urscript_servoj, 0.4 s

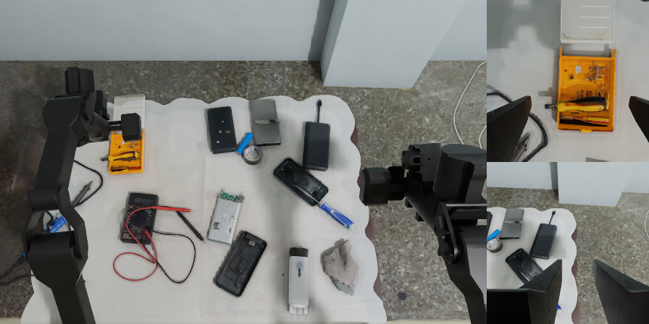R joints 1 69 73 -44 0 -1, 349 -278 296, 77 0 -64, 2 -100 2, 27. L joints 6 132 121 -59 0 0, 528 340 108, 35 4 -94, 12 -99 0, 86. Camera 44 8 924, 45 0 -89, 0 -100 0
servoj([0.0180, 1.1995, 1.2807, -0.7698, 0.0078, -0.0215]) # right
rq_move(175) # right
servoj([0.1131, 2.2986, 2.1181, -1.0299, -0.0035, -0.0039]) # left
rq_move(0) # left

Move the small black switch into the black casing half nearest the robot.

servoj([0.1303, 2.4832, 2.2664, -1.0792, -0.0059, -0.0096]) # left
